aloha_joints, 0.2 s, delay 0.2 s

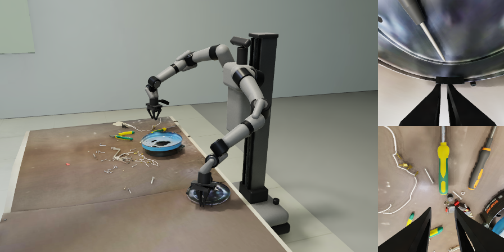R joints -59 59 -68 -81 -116 -63 14, 400 -367 109, 2 0 -100, -34 94 -1, 33. L joints -18 64 -20 -74 -62 -32 -47, 433 532 14, 19 26 -95, -83 56 -1, 9. Camera 923 1697 825, -33 -88 -34, -94 35 0
[-0.311, 1.112, -0.340, -1.297, -1.080, -0.559, -0.826, 0.10, -1.029, 1.028, -1.183, -1.414, -2.027, -1.092, 0.251, 0.37]

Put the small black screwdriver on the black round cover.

[-0.316, 1.098, -0.344, -1.295, -1.094, -0.568, -0.824, 0.11, -1.029, 1.028, -1.183, -1.414, -2.027, -1.092, 0.251, 0.38]
